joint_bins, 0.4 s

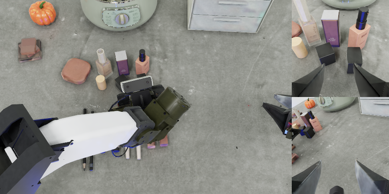R joints -29 82 35 -7 -64 -33, 322 -307 117, 66 65 -38, 58 -76 -29, 47. L joints -52 122 76 -11 -53 -50, 395 11 57, 82 22 -53, 26 -97 0, 40. Camera 21 -10 703, 48 0 -88, -1 -100 0

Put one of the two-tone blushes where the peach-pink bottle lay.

128 128 128 128 128 128 139 144 88 79 148 145 146 138
